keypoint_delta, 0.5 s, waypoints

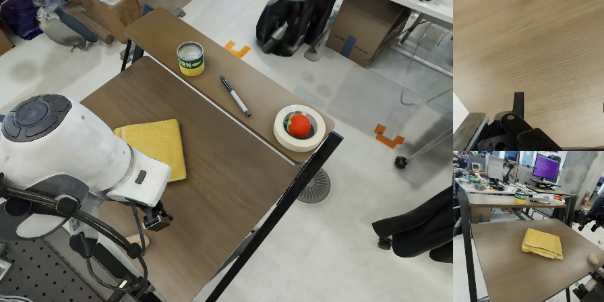R -135 595 175, 20 98 0, -41 8 91, 66. Camera 710, 0 89 45, 100 0 0

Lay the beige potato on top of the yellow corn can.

R417534444486499491503501488
